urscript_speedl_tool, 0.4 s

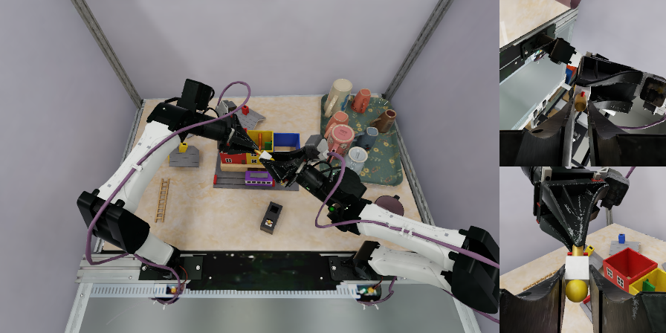R 27 555 343, -78 -27 56, 52 19 83, 21. L -7 548 367, 89 46 0, 45 -86 22, 12. Camera 863, -3 87 50, 100 3 0

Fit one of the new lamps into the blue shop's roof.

speedl(in_tool([-0.003, 0.000, -0.001, 0.00, -0.01, 0.00]), a=5) # right
rq_move(255) # right
speedl(in_tool([-0.002, 0.003, -0.002, -0.02, 0.01, 0.01]), a=5) # left
rq_move(164) # left
